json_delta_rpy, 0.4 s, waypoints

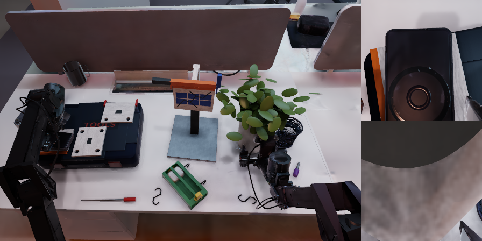R 479 -239 51, 92 14 -36, 15 -99 0, 88. L 443 507 133, 3 50 -87, 100 -8 -2, 87. Camera 4 -4 815, 61 6 -79, 5 -100 -3

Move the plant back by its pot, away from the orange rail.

{"right": {"position": {"x": 54.1, "y": 11.5, "z": -3.1}, "rotation": {"roll": -0.6, "pitch": 0.9, "yaw": -1.0}}, "left": {"position": {"x": 2.7, "y": 3.4, "z": -15.8}, "rotation": {"roll": -0.3, "pitch": -0.8, "yaw": -0.6}}}
